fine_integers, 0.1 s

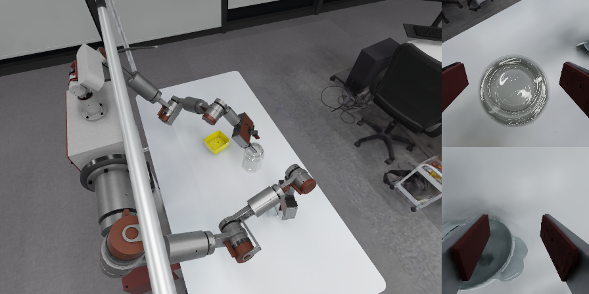R 597 -335 67, -4 -20 -98, -30 -93 20, 46. L 602 1 194, 51 -35 -79, -57 -82 0, 84. Camera 171 -626 1180, 21 55 -81, 93 -36 0
59695,-33481,6694,29031,-4510,-109,4575,60180,100,19431,26682,-8329,9197,8400

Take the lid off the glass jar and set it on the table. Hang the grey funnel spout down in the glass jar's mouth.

58182,-33419,4942,28995,-4502,-131,4380,60013,16,17660,26660,-8365,9123,8400
